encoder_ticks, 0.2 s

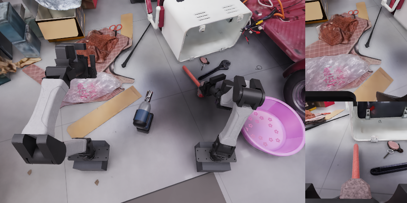R joints -12 122 39 55 -34 -13, 431 -326 82, 83 39 -39, 40 -91 -6, 43. L joints -1 71 71 -41 1 0, 335 314 349, 75 -2 -67, -2 -100 2, 74. Camera -156 6 1013, 46 0 -89, 1 -100 1
1908,3440,2491,2676,1660,1902,43,2042,2861,2855,1580,2058,2045,74

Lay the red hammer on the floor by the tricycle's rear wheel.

1962,3371,2462,2743,1773,1972,0,2042,2861,2855,1580,2058,2045,74
